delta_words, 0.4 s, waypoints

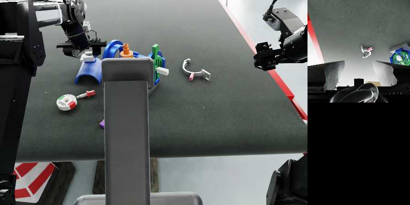R 273 304 488, -19 77 62, -95 1 -30, 59. L -254 443 770, -1 86 50, -100 0 -2, 52. Camera 507, -1 66 75, 100 1 0

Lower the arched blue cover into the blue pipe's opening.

R right 0 tipaway 0 open 1 L up 13 near 3 tipnear 1 close 41
